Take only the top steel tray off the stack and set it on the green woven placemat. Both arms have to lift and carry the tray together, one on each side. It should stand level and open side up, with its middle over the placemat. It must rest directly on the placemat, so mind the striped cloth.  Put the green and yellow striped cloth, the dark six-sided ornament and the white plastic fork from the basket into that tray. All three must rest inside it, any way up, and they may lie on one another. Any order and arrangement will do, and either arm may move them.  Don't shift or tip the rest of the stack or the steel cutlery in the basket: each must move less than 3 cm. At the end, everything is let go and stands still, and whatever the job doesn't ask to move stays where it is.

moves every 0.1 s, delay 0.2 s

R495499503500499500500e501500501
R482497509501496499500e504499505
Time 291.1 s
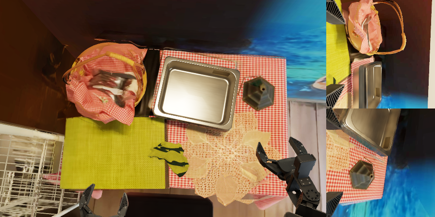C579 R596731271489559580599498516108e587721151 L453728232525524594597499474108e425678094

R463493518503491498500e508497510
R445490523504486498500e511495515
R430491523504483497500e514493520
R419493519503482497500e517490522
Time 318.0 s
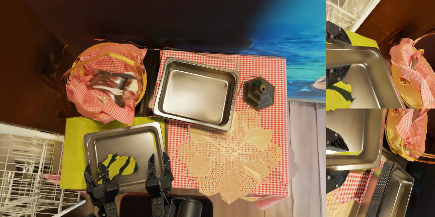C579 R497757256495556582598486515038e576723170 L428758248462548579586549512040e402708135

R536483515497504503500 L510476531503504493500
R536484517497504503500e513496497 L509478533503504493500
R536488516496504502500e511497497 L508482534502503493500
R535489514496505503500 L507483534502502493500e511514522
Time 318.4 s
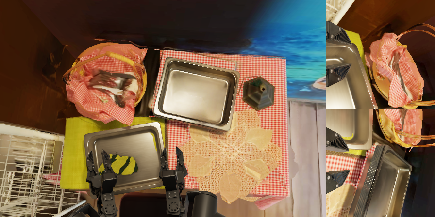C579 R511750262496562579599491511038e583720171 L434749262474550583592538506040e403713143

R536489514497505502500 L505486534502499493500
R537489515496504502500 L503489533501496492500
R536489515496504502500 L504491533501496492500
R537488518498505502500 L502492534501494493500
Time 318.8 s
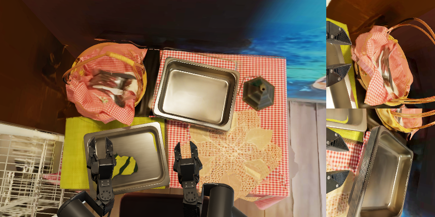C579 R523747266498567574600496507038e587718171 L437746272478552583595529507040e409718152

R537490517497504502500 L502495534499492493500
R537491517497504502500 L502495534499491492500
R537493520498504501500e511492506 L501494536500490492495
R535497520498504501500e509492507 L501495535499490492495
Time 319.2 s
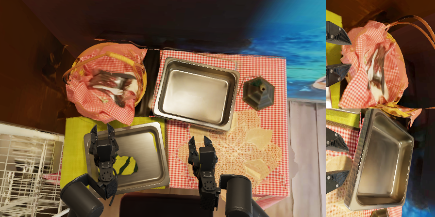C579 R536744272499571571600499502038e593715173 L438745285476556580597519516040e420723165

R534498520498504501500 L502496534499491492500
R534499521498504500500 L501496533499490493500e516497537
R533500522498503500500 L501497532499490493500e512493537
R532500522499503500500 L502497533499491494500
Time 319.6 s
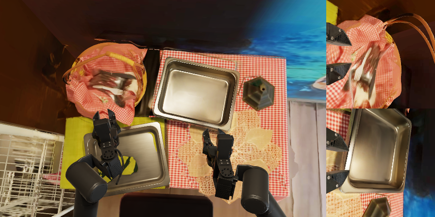C579 R549745279502573568600500497038e597711175 L439744298471560574595509529035e431725179

R533501523499504500500 L503499529498491494500
R532502523499503500500 L502500525498490493500e510490530
R532502522499503500500 L500501524498490494500e504489528
R533501522499504500500 L500504519498491496500
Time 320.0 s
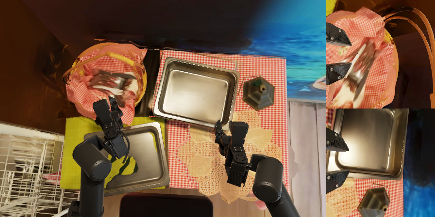C579 R563747288504575565600501493038e601707179 L440745310467566568590501543035e437721192

R533501523499504500500 L502506515497490495500
R532501523499503500500 L502508512497490495500
R532501522499503500500 L500509510497489496500e501490517
R533501522499503499500 L499511508497489496500e497490517
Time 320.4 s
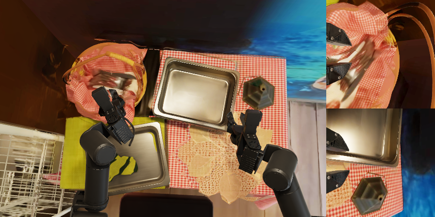C579 R573749295506577564599501489038e602704183 L440748315464570561585497553035e440718200

R532502522499503499500 L498511508496490498500
R531501522499503500500 L500511507496490497500
R531501521499503500500 L503510507497490496500
R529500520499503500500 L500510505497491497500e500489515
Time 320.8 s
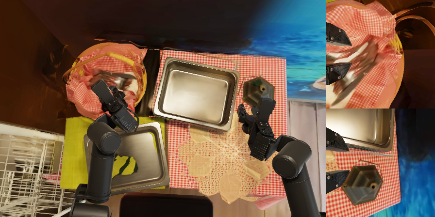C579 R587751304509578561599501485038e603699189 L440754318458576550574496567035e442714206

R519499513 L500505503498494498500e493491511
R515498511500502500500 L496503504498495500500
R514500511 L499504504498495499500
R514500512500502500500 L501504503499495498500
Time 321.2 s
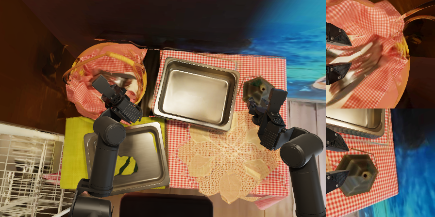C579 R595752309511579560598500482038e603695194 L440757319457579543567496574035e444711211

R510498510 L500502503499496498500e496493508
R507497509 L500502502499497499500e492493508
R507498507 L497500503499497501500
R506498507500501500500 L499501502
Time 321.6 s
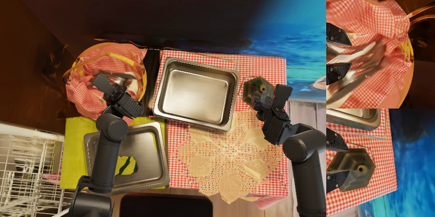C579 R599753312512580559598500481038e602694196 L440759320457581540563496577035e444709213

R506498506 L500500502500498500500
R505497507 L501501501500498499500
R505498506 L502501502499498499500e494494506
R503498504 Le493494506
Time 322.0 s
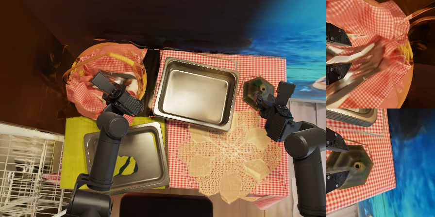C579 R602753314513580559598500480038e602692198 L440760320456581538561497579035e443707215

R500497503 L496497502
R499497502 L499498500
R500497502
R500497502
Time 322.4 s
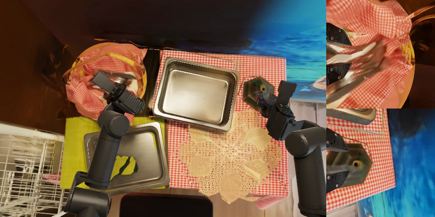C579 R603754314513580559598499480038e602692198 L441760321456582537560497580035e442706216

R500497502
R500497502
R500498501
hold
hold
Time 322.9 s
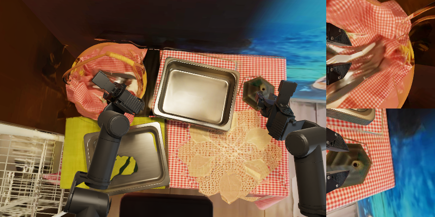C579 R602753315512580559598500480038e602691199 L440760321456582537560497580035e442705217

R501505504 L498504503
R503511508500501500500 L496508505
R505520512 L494515507
R505525515 L494519509
R505525516 L495522508
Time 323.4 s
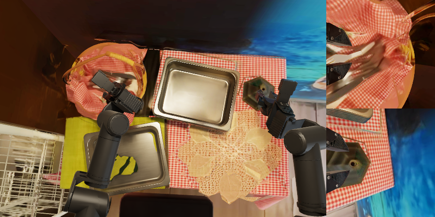C579 R604758319513579560598500479038e599691202 L438764323456582537560496580035e443704218

R504523515 L496521508e502486512
R502513509 L498512504e498490509
R501508505 L495506503
R501508506 L497507504
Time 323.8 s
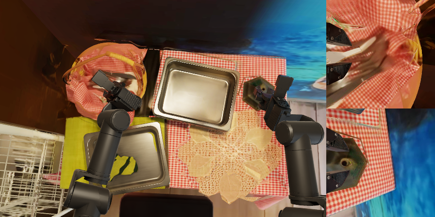C579 R606765324513580559598500479038e593689208 L437771326456582537560497580035e444700221

R500507503499501500461 L499506502500500500465
R499503500499501500461 L501503501500500500465
R500500500500500500471 L501503499500500500475
R500504497499500500485 L503504498499501500487
